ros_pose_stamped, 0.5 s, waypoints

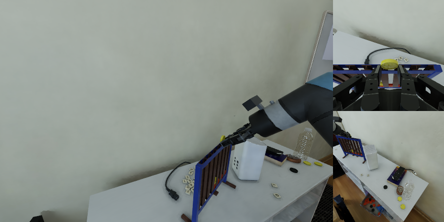R 429 170 269, 63 30 -71, 43 -90 0, 29. Camera 111 525 503, 90 -34 -28, -36 -93 0
pose: {position: {x: 0.4289, y: 0.1696, z: 0.2685}, orientation: {x: -0.904, y: -0.202, z: -0.368, w: 0.084}}
gripper: {position: 0.0288}

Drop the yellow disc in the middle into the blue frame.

pose: {position: {x: 0.4338, y: 0.1683, z: 0.2617}, orientation: {x: -0.903, y: -0.201, z: -0.370, w: 0.083}}
gripper: {position: 0.0001}
